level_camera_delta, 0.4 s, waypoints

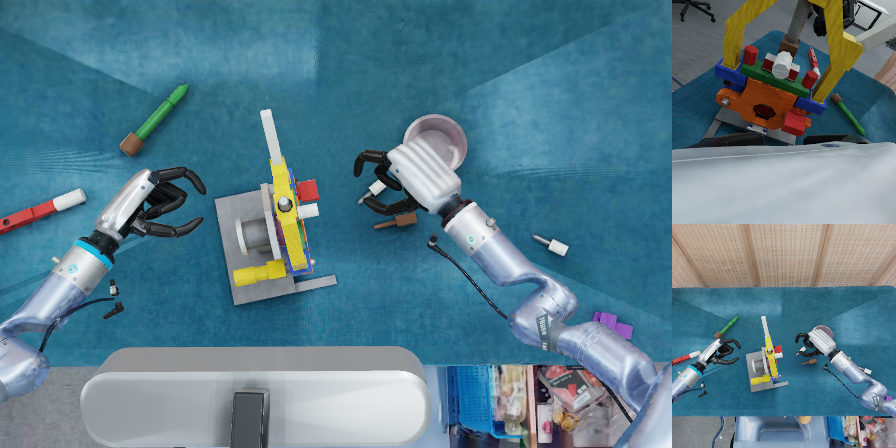R 40 947 211, -88 43 -18, -34 -33 88, 33, tips -16 93 117, -34 116 143, -35 76 91, -47 74 74, -61 70 60. L -190 909 176, 100 7 -3, 2 3 100, 33, tips 9 94 120, 30 117 147, 31 83 91, 43 84 73, 56 79 58. Camera 1152, 0 99 16, 100 0 0

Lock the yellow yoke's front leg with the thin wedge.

R571584496481514471509t500500501i500502501 L403549533481505558509t500500500i500500500
